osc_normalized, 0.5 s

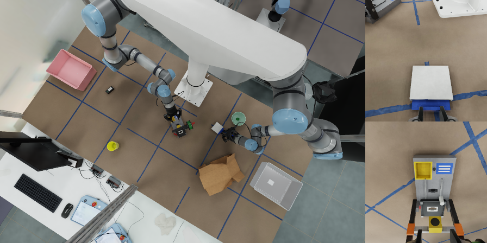R 338 28 163, 35 45 -82, -79 61 0, 47. L 213 422 30, -9 -53 -84, -99 17 0, 29. Camera 445 151 1362, -10 -6 -99, -50 87 0

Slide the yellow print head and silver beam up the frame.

[0.000, 0.000, 0.000, 0.000, 0.000, 0.000, -0.10, -0.003, -0.002, -0.004, 0.006, 0.006, -0.004, -0.10]
